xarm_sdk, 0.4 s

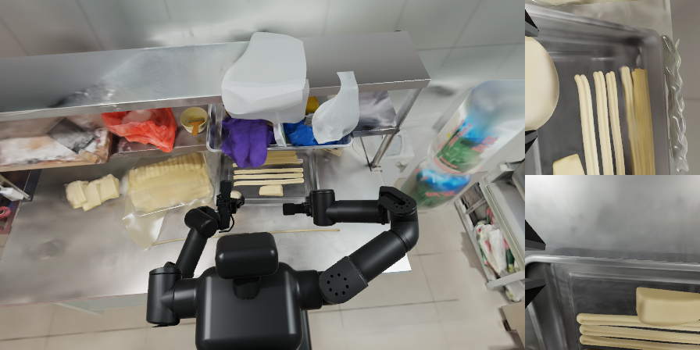R 421 -264 108, 50 -2 -87, 87 0 50, 27. L 490 74 92, 73 -13 -67, -18 -98 0, 81. Camera -159 -40 1373, 51 -2 -86, -6 -100 -1
right.set_servo_cartesian([421.4, -264.2, 108.2, 150.3, 0.8, 89.6])
right.set_gripper_position(214)
left.set_servo_cartesian([489.7, 74.3, 91.5, -179.6, -48.0, -10.6])
left.set_gripper_position(645)

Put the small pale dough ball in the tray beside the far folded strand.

right.set_servo_cartesian([421.5, -264.1, 108.2, 150.4, 0.8, 89.5])
right.set_gripper_position(218)
left.set_servo_cartesian([530.2, 45.7, 71.2, -179.7, -48.1, -10.8])
left.set_gripper_position(604)
